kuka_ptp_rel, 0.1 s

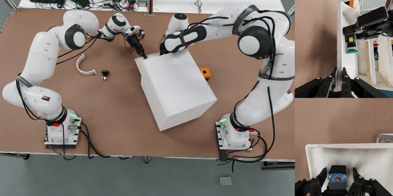R joints 28 25 15 -118 7 146 104, 435 -94 83, -6 16 -99, -93 -38 -1, 63. L joints -15 66 -20 -66 -42 92 43, 450 33 83, -74 -59 -32, -28 -16 95, 15. Camera -303 7 1066, 41 0 -91, 3 -100 1

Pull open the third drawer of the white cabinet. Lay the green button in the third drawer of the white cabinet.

R: PTP_REL {A1 -0.02, A2 -0.04, A3 0.00, A4 0.00, A5 0.01, A6 -0.06, A7 -0.02}
L: GRIP(0.5)
